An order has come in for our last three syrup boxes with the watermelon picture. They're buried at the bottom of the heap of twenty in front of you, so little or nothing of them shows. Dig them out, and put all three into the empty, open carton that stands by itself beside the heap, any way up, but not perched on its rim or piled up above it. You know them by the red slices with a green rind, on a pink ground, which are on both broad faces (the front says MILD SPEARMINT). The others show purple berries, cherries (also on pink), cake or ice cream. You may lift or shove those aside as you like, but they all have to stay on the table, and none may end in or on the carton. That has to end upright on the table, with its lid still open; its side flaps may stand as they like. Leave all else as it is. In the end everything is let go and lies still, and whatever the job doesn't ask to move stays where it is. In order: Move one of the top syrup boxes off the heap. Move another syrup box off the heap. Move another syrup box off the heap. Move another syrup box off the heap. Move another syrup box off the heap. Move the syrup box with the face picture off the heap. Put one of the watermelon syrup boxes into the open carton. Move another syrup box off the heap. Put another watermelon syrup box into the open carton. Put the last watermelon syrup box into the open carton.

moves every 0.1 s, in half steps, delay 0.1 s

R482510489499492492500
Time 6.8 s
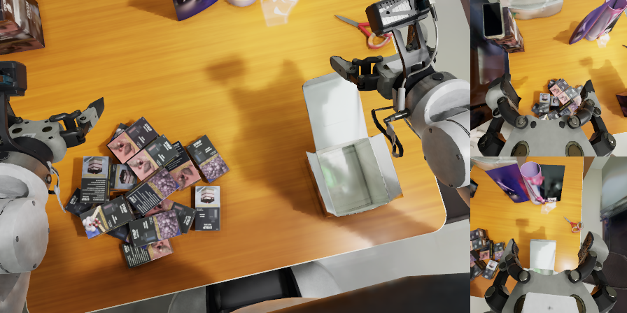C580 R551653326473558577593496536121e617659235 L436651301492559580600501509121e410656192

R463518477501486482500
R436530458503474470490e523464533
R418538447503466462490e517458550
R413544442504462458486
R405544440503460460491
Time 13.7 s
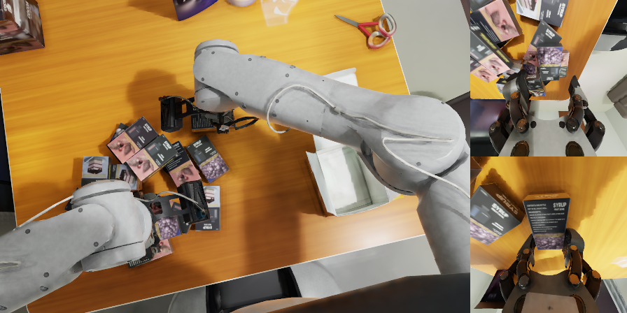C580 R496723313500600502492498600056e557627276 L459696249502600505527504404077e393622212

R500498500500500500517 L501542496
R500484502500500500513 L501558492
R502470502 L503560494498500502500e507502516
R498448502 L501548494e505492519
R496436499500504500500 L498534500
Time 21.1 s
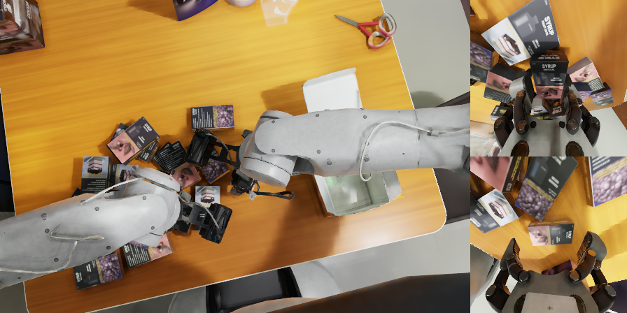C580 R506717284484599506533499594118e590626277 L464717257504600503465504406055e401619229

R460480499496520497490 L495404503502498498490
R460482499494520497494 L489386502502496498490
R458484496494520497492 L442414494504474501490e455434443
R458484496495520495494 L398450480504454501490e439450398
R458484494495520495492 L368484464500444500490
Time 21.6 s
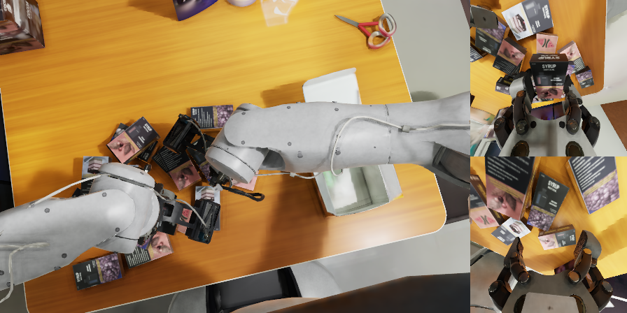C580 R497713285489599505550501587105e580627279 L460696255504600503473504404055e395607224

R456482496495522495494 L365500459500440500490
R456482496495522495491 L363508459500438500490
R454482496496522497494 L365510457500438500490
R454480496497522495491 L365516459500438500490
R454480496495524495493 L365522459500440500490
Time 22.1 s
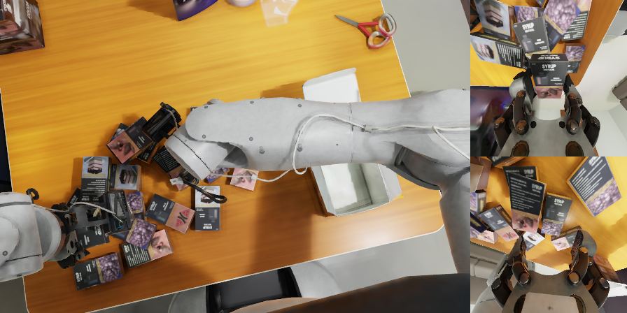C580 R487709284495600503568501573092e566626278 L424696244501600505531504405055e384602188

R452480497497524495490 L398556469498456500490
R454482498497524495494e440474493 L433590478498470502490
R456482494497520495492e445470492 L471602482498486502490
R465484502501516494495 L492598488
R472488499499514496494 L501570492
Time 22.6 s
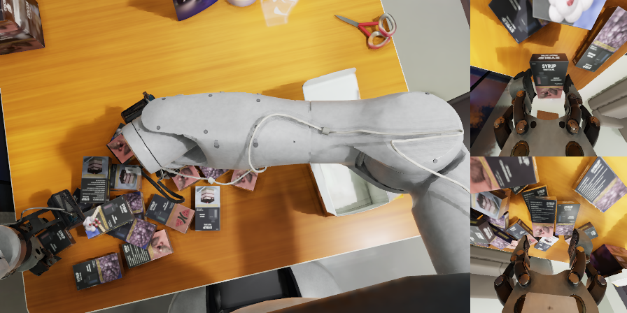C580 R476705283500600501582499558080e553623276 L406714240499600506557506418055e385602180

R476490496498512498500 L499546492
R486492498498508500500 L500522498
R492494497e492488499 L501508496
R498498498e496488501
hold
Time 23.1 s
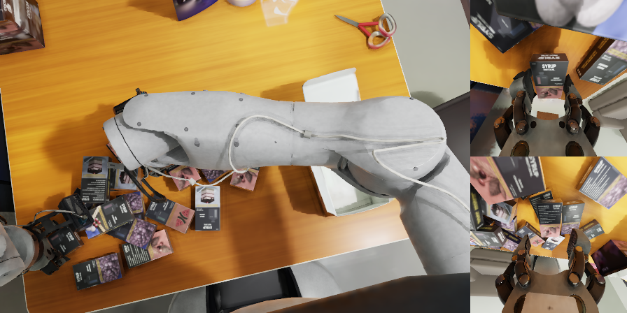C580 R473703282501600499586499552076e547621275 L406722239499600505557505418055e384605186

hold
hold
hold
hold
R498520498 L500498500500500500518
R498542498 L500498500500500500518
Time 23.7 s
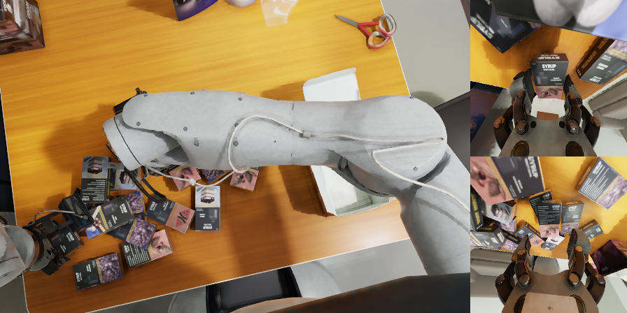C580 R473703282502600500586499552076e547620275 L406722238499600505557505418055e384605186

R502560498 L500482500500500500514
R504564499 L500466502
R504552499 L504444509500496498500
R503540496 L508430514500492498500
R500522498500500498465 L516430533502482500500
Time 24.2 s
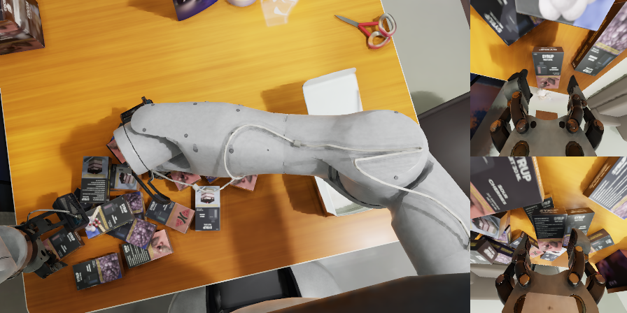C580 R473716282501600500586499552076e546627272 L407714238500600503559503419072e384603183

R502512498500500498465 L524434545504470501500
R500504500500498498478 L533452555504466501500
R502502500500498500486 L536466557502464500500
R504474503500500500486 L537476555500464498500
R505448505500500500486 L535482555500464500500
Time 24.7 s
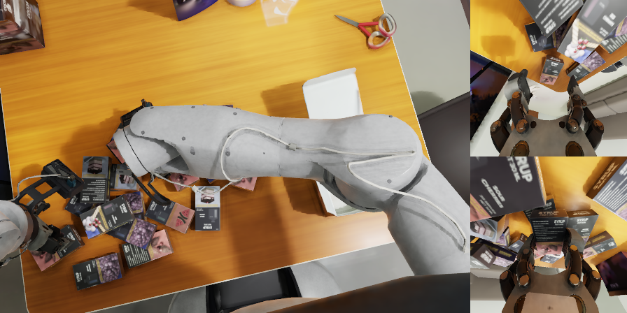C580 R473717282502600500585498552056e545628272 L414702249498600504580504441072e385602187

R527452552 L535486555500464500500
R552470593 L537484555502464500500
R572488621 L535484555502462500500
R573496623 L537484555500464500500
R560516596 L533486553500464500500
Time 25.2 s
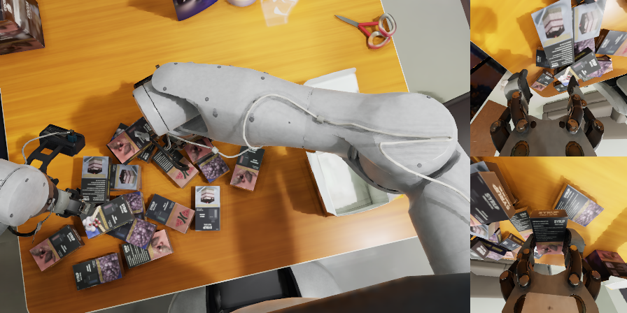C580 R482709299501600499584499554056e552622276 L424699263496600503596505473072e386603201

R544534569 L533486553502464500500e514512547
R521540530 L527488541500472498500
R509538508 L525492531500480498500
R499520496 L513496517500490500500
R500508498e496494499 L507498505
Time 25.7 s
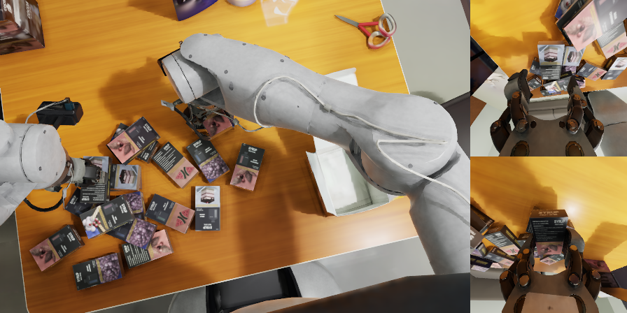C580 R489716310502600500585499552056e553624276 L431696273495600503600505499072e389605211

hold
R501498506
R499498504
hold
hold
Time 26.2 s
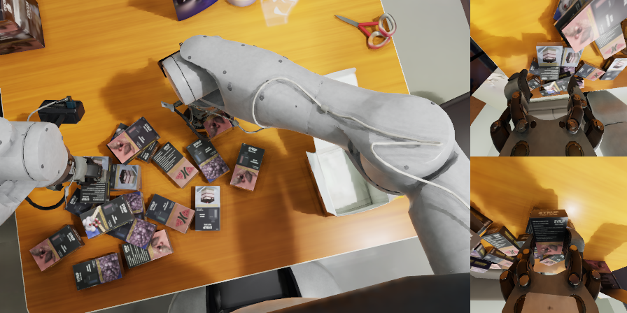C580 R489717310502600500585498552056e552624276 L431696274495600503600505499072e389605212

hold
R500498500500500500517 L502522502
R500498500500500500517 L502544502
R502490500500500500514 L501560496
R502484500 L501564494
R502470498 L499552496
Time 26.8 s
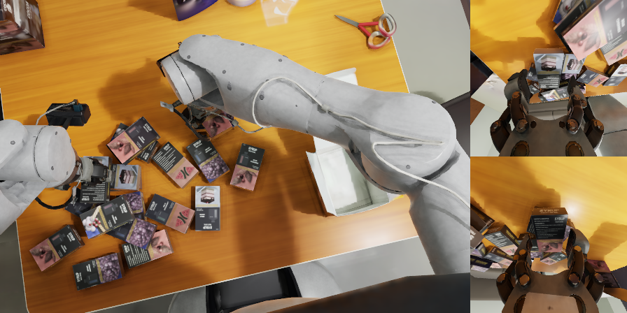C580 R489715310502600500585498553071e553623276 L432704274496600503600504499072e390608214

R501460496 L499538496
R493456482502494502500 L498520500500500500470
R490456468502488502500 L500510498500500500470
R486470445502482502500 L500502500500500500480
R482484434501478504500 L500500500500500500487
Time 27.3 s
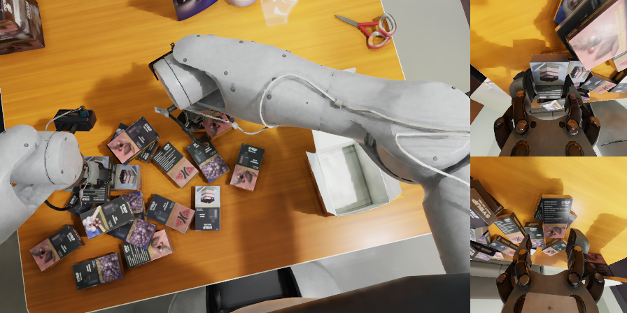C580 R488707304501600501582498557071e556618278 L431711274496600503600504499055e391611215

R477500423501474504500 L495478505500502500487
R478506419503474505500e502494502 L492456513500502500487
R477510413504472503495e496496499 L452468528502516500490
R480510411502470502495 L416494536502532500490
R472510406503468505494 L393532531502530502490
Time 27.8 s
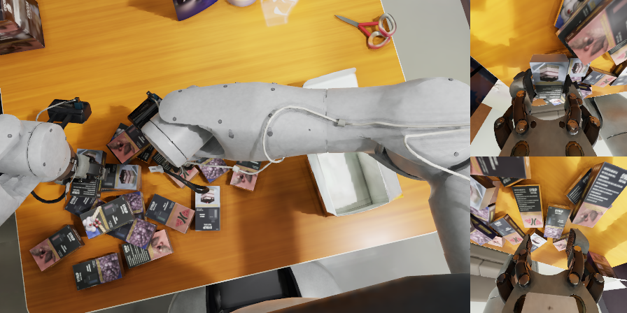C580 R482707285497600503567500574069e557617279 L426706277498600503599503488055e391609215

R473512400504468503500 L400554527500530502490
R474512398504468503500 L435568513498518502490
R473512400504468503500 L468568506500506502490e514538515
R478510419502474502500 L490554498e511534508
R483508436502480502500 L500538498
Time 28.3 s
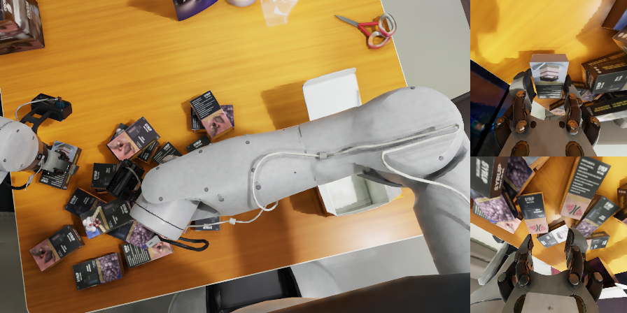C580 R475709262493600505545499590065e552618277 L409719282497600504595504470055e392613217

R492504468502490500500 L502518500
R498502487e498512498 L500504500
Re504512499
hold
hold
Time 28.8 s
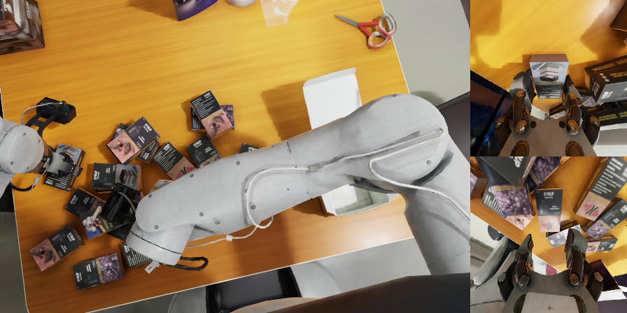C580 R473710256493600505538498592065e549620275 L409722282497600504595504470055e393616218

hold
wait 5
R498522500 L500500500500500500519
R496542501 L500498500500500500518
R496558499 L500494500500500500514
R494562497 L500492500
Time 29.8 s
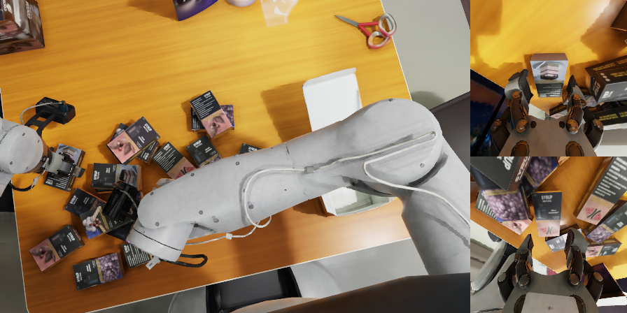C580 R473715258492600505539498592065e549623274 L409722282497600504595504470071e393615217

R497552495 L500488500
R499538496e498532487 L502484500
R501524496500500500476e503522492 L502482500
R503512494498500500476 L502480500
R500500498498500500485 L500478500
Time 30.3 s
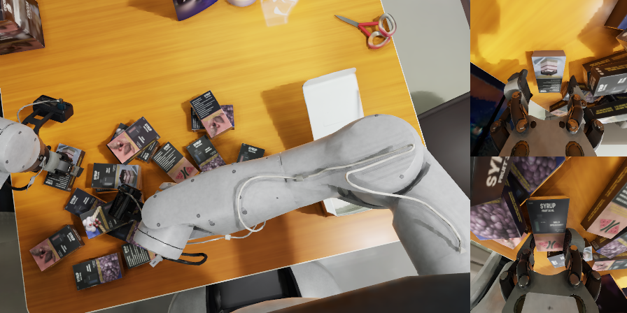C580 R472724257493600506539498592056e547630272 L409719282497600504595504470072e392614217

R500500498498500500486 L502476500
R500472500500500500486 L504474501
R500444500500500500486 L506472499
R501408506502494502490 L510470500500498500500
R508390510502490500490 L514472499
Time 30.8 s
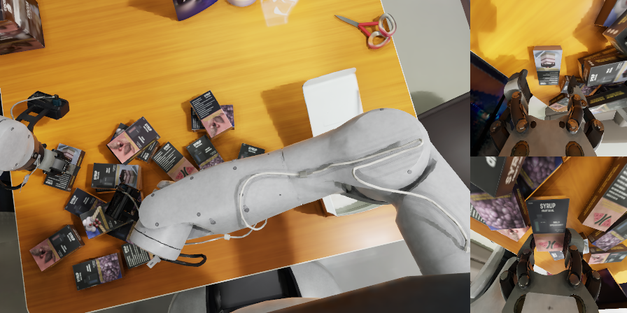C580 R473717257493600505538498592055e549626274 L409712281497600504595504470072e391611215

R533392518504474499490e541430530 L519474497500496500507
R555402524504456499490e557426531 L521476496500494500507
R570432529504448499490 L525480496500494498509
R576452532507446497490 L527484495500494498506
R582472529507446495490 L530488493500494500509
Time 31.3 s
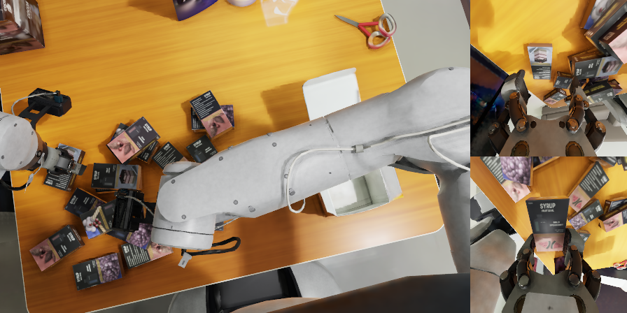C580 R484695261493600504505496600055e560609280 L415706281497600504597504475082e390609214

R582484527505446495490 L532490494500494500506
R584492527505446495490e571450503 L534492492498492500509
R582494527505446497490e571450499 L536494492498492500506
R584494529505446497490 L538498495500494498509
R584496527505446495490 L538500495500494498507
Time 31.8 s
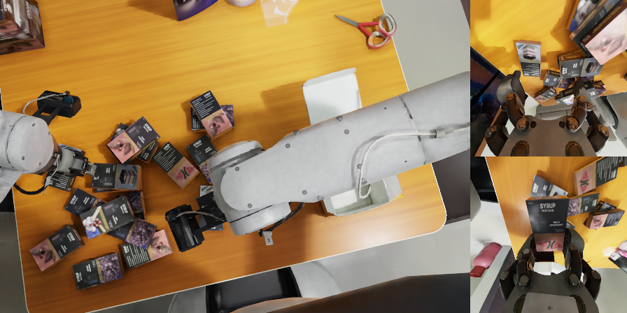C580 R503692268494600504453493588055e578599281 L422704279496600503598505482094e391609214

R583498525503448494490 L538502493500494500509
R581496523503448496490 L540500491498494500506
R583496523503448496490 L538500491498494498509
R584496521501446496490 L534502492500494498506
R581496523501446496490 L532502494500496500508
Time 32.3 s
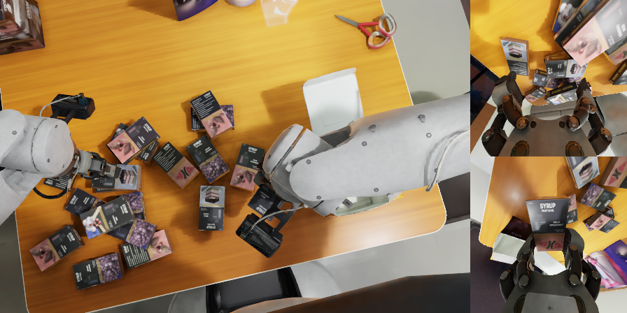C580 R521691274495600505418493557055e596595278 L430704278496600503599504488106e391610216

R581498523501448496490 L532502494498496500505
R580498519500450498490 L528502493498496500506
R595494525503442492490e525388452 L526502492498496498500
R604492529504436491490e534410447 L523500494498496498505
R611492528502434490490e533418443 L521500496
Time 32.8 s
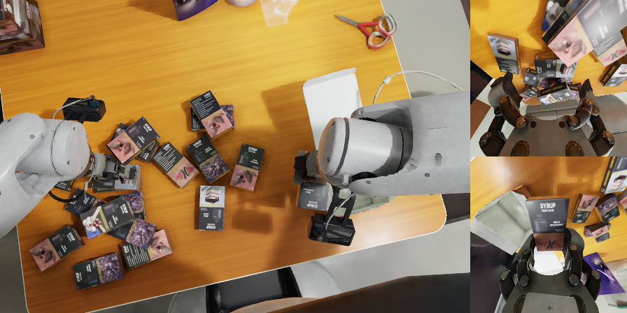C580 R536691279494600503401493514055e609585270 L436704277496600503600504493115e392611217

R604492523500438490490e520424447 L519502495500498500500
R598492520500446490490e511430451 L517502495
R561494513501472492490 L511502496e503492507
R521496506501496496490 L507502497e501492506
hold
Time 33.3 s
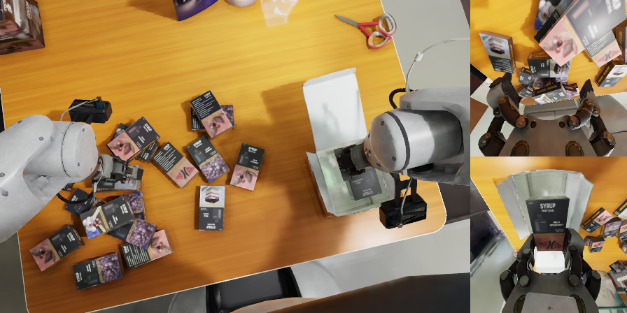C580 R554690283497600502404498471055e613570260 L439704276496600503600504495118e393611219

hold
hold
hold
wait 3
R502528498 L500522500
R502554498 L500542500
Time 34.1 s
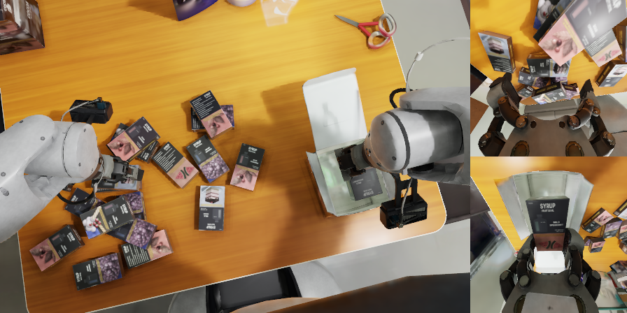C580 R555691283497600503404498472055e612571261 L440705276496600503600504494118e393611219

R503580494 L499558494
R503592494 L499564496
R501592492e464550544 L497552495
R499584492e462548540 L497538495
R503562492 L498520500500498500473
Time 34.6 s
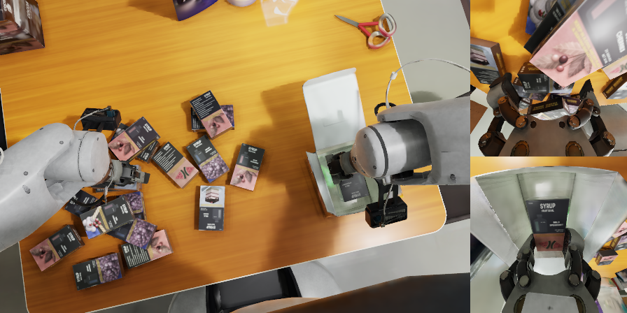C580 R555708284496600503404497472055e607580269 L440717276496600503600504494118e395615221

R501544492 L498510500500500500473
R498520498498500500514 L498504500500500500483
R498504500500500500513 L498502500500500500490
R496496501500498500510 L503476496500500500490
R498494500 L507452493500500500490
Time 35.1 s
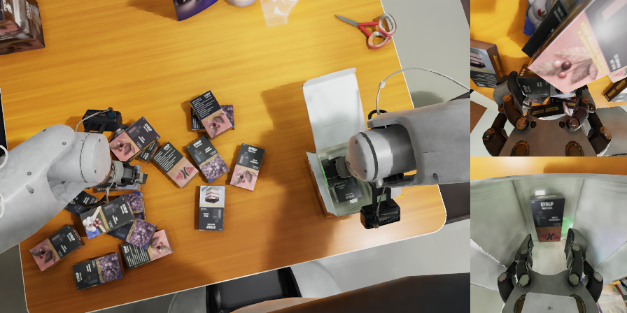C580 R555717283498600502404499472066e604585273 L440718276496600503600504495103e395616221

R498464500 L513418494
R498438500 L518400493
R497406504 L486418530502510500490e493474495
R499388504 L454444563502518500490e503482509
R478400508504516503500 L425486586502518500490
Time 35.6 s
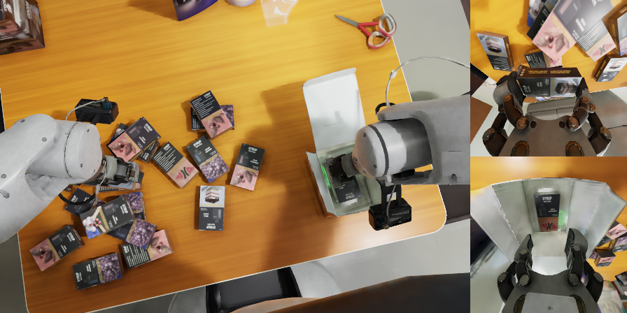C580 R555703282498600500404499471067e606577268 L440700277497600502599504489103e394610220

R462422509506532503500 L418514595502520500490
R437464509503544505500e476492508 L412530592502518502490
R424496507503552507500e454508532 L415534590500520502490
R426510505502554502500 L433558569500514502490
R425512501500554502500 L448578552500508502490
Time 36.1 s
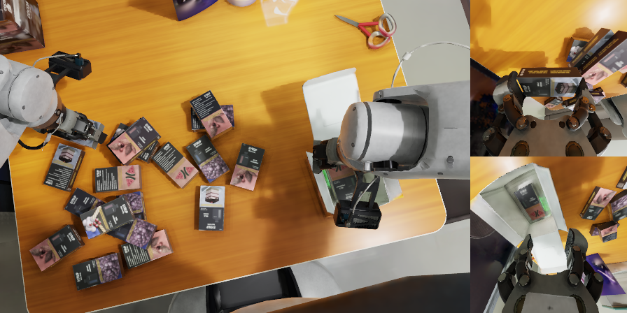C580 R544691284496600504401496510067e603571266 L421705300498600504595503469103e400612229

R424514503500554502500e415498529 L474586518
R424514503500554502500e406490524 L489582504
R428512507502554500500 L497560495
R426512505502554502500 L497540495
R424512503500554502500 L496518499
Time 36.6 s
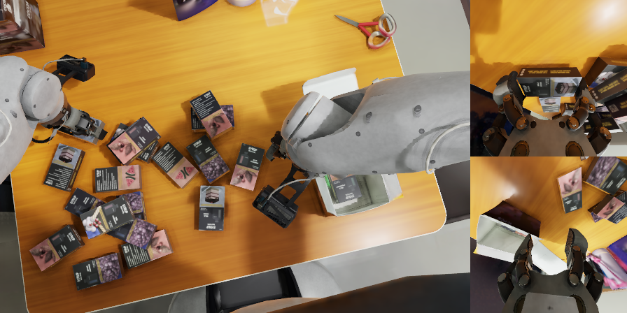C580 R526694286496600505421493560067e585573273 L416723304498600504594504466103e409621236

R424512503500556502500 L498508498
R422512502499556504500e446536517
R423512500499554504500e454544518
R421514498497556504500
R421512498497556506500
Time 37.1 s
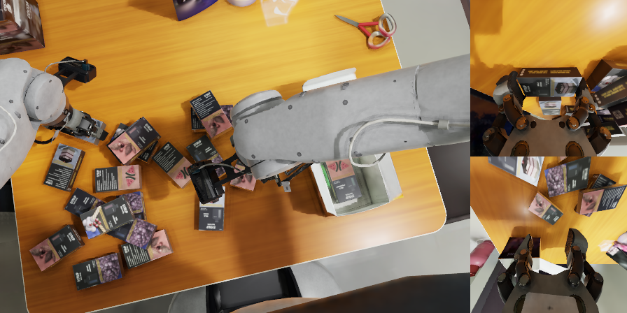C580 R508696287496600507464492593067e570580277 L416724304497600504594504466103e410622237

R421512500497556506500
R423512498497556504500
R421514498497556506500e454558506
R421514496497556506500e457562504
R422514494495558507496
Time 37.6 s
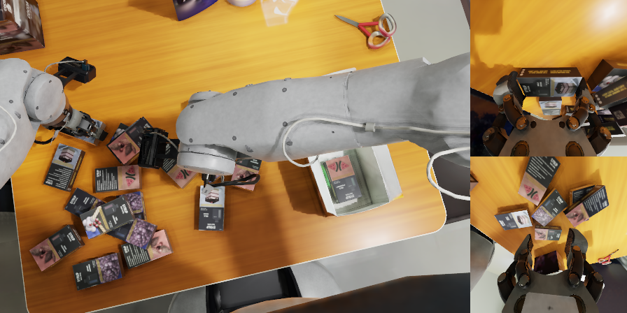C580 R490699287496600509518492598067e557590278 L416724304497600504594504466103e410622237

R420512494495556507500
R421514496495556505500
R421516496495556505500
R440536495497538506500e458568484
R458554494497522504500e470570484
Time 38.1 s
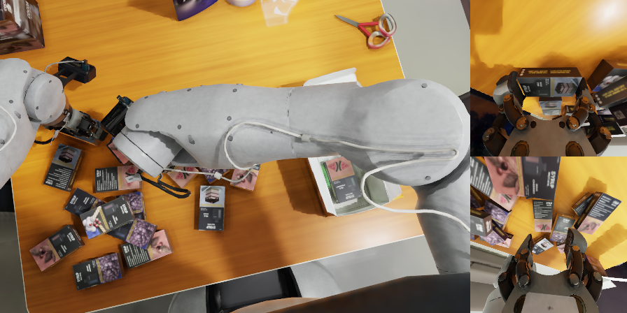C580 R471703288496600509564496577064e545603275 L416725304497600504594504466103e410622237

R483542491496510501500
R493514493
hold
hold
hold
R496522499 L500498500500500500518
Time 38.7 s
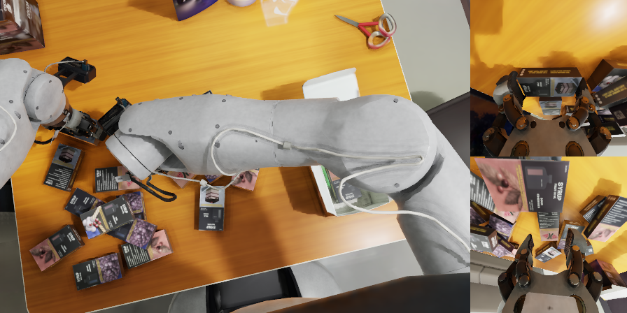C580 R468709287495600508569498572064e541611273 L416725304497600504594504466103e410622237

R496544501 L500496500500500500518
R498560500 L500494500500500500513
R498562500 L498492502
R498552500 L498490502
R498540498e496540487 L498486500
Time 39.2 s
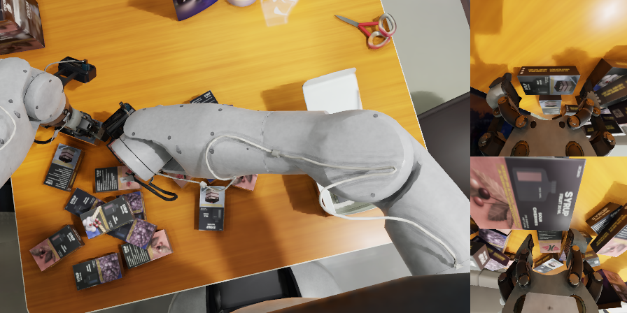C580 R466720288495600508569498572064e539618271 L416724304497600503594504465119e409621237

R500522498500500500477e503530494 L500482500
R499512492496502501477 L500478502
R502502500498500500486 L499474504
R504500499498500500487 L500470502
R504472499500500500487 L500464502
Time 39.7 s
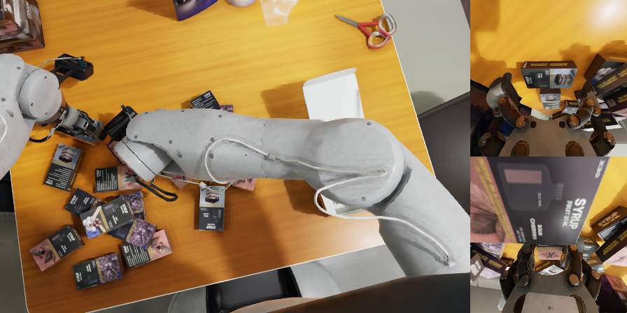C580 R466723288494600508569498572054e538623270 L416720304497600503594504465119e408619236

R504442499500500500487 L502460500
R528414501500506500490 L504456499504498501500
R557404500500510500490e579450545 L505456495504496499500
R596420497500514500490e613462549 L510454488506494499500
R617440493500518502490 L513454484506492499500
